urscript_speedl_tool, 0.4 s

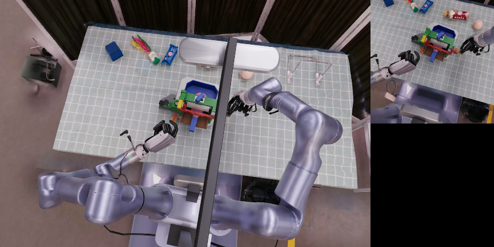R 172 1006 343, -81 49 -33, 15 71 68, 18, tips -26 95 108, -46 111 134, -41 79 80, -55 82 68, -71 77 58. L -71 974 298, 20 47 86, 95 -32 -5, 21, tips 9 101 119, 30 115 147, 33 77 94, 46 80 80, 63 78 73. Camera 1177, 0 96 28, 100 0 0

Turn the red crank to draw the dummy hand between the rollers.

speedl(in_tool([0.013, 0.022, -0.013, 0.00, 0.00, 0.00]), a=5) # right
rq_move(255) # right
set_thumb([0.000, 0.000, 0.000]) # right
set_index([0.000, 0.000, 0.000]) # right
set_middle([0.000, 0.000, 0.000]) # right
set_ring([0.000, 0.000, 0.000]) # right
set_little([0.000, 0.000, 0.000]) # right
speedl(in_tool([0.000, 0.000, 0.000, 0.00, 0.00, 0.00]), a=5) # left
rq_move(206) # left
set_thumb([0.000, 0.000, 0.000]) # left
set_index([0.000, 0.000, 0.000]) # left
set_middle([0.000, 0.000, 0.000]) # left
set_ring([0.000, 0.000, 0.000]) # left
set_little([0.000, 0.000, 0.000]) # left
